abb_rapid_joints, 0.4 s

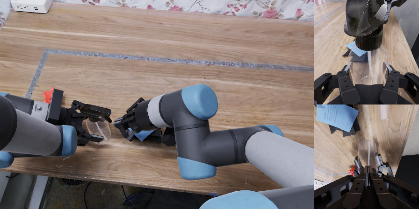R joints -167 -77 129 -165 -50 124, 418 150 134, 14 69 -71, -98 21 1, 1. L joints -172 -64 133 -157 -152 92, 434 223 61, 11 -88 -47, -99 -12 0, 56. Camera 13 8 877, 54 5 -84, 10 -99 0
T_ROB_R: MoveAbsJ [-166.5,-77.4,129.5,-165.1,-50.3,124.2], vmax, fine, tool0;
T_ROB_R: g_MoveTo 1.4;
T_ROB_L: MoveAbsJ [-172.2,-63.7,132.6,-157.4,-152.0,91.7], vmax, fine, tool0;
T_ROB_L: g_MoveTo 56.1;

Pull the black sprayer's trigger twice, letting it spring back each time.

T_ROB_R: MoveAbsJ [-164.5,-76.0,127.7,-166.4,-51.0,126.7], vmax, fine, tool0;
T_ROB_R: g_MoveTo 0.0;
T_ROB_L: g_MoveTo 16.2;
